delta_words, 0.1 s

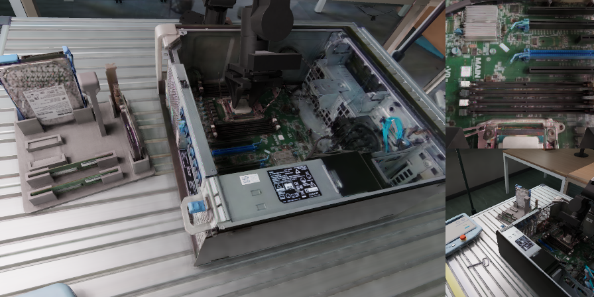R 126 433 449, 14 86 -49, -96 0 -27, 35. Camera 476, 15 80 58, 98 -18 0

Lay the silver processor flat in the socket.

R up 4 near 2 tipnear 1 close 7
